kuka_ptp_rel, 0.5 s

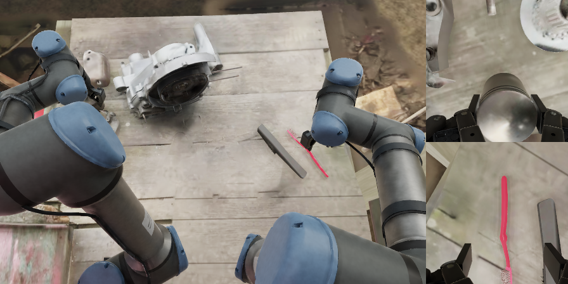R joints 68 -90 122 -115 -100 -235, 403 -327 109, -17 -11 -98, -54 84 0, 76. L joints -62 -115 -103 -53 90 222, 580 424 42, -1 0 -100, 25 97 0, 56. Camera 72 1 979, 35 0 -94, 0 -100 0

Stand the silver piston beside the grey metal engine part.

R: GRIP(76.3)
L: PTP_REL {A1 -0.01, A2 0.67, A3 0.49, A4 -1.21, A5 0.00, A6 -0.01}
L: GRIP(87.6)
